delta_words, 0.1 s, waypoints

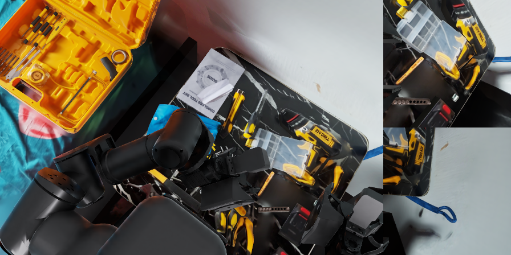R 376 1194 245, 38 57 73, 88 1 -47, 105. L 147 1269 303, 60 79 15, 19 4 -98, 58. Camera 1364, 0 95 32, 100 0 0

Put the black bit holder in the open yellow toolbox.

L right 18 down 12 near 24 tipnear 1 cw 4 tipleft 4 close 7
